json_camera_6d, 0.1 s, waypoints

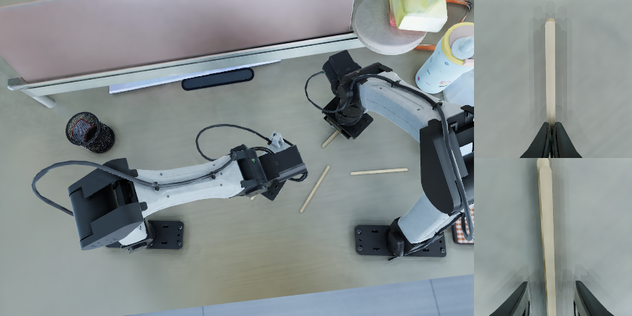R 267 -78 863, 11 26 96, 69 67 -26, 32. L 72 47 831, 21 5 98, 82 53 -20, 4. Camera 860, -10 -24 -97
{"right": {"position": [0.267, -0.078, 0.863], "rotation": [0.715, -0.691, 0.106, 0.691, 0.675, -0.260], "gripper": 0.032}, "left": {"position": [0.072, 0.047, 0.831], "rotation": [0.526, -0.848, -0.068, 0.824, 0.528, -0.205], "gripper": 0.004}}

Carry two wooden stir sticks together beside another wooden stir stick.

{"right": {"position": [0.270, -0.081, 0.864], "rotation": [0.702, -0.705, 0.105, 0.704, 0.664, -0.252], "gripper": 0.033}, "left": {"position": [0.090, 0.042, 0.819], "rotation": [0.473, -0.876, -0.094, 0.853, 0.482, -0.201], "gripper": 0.000}}
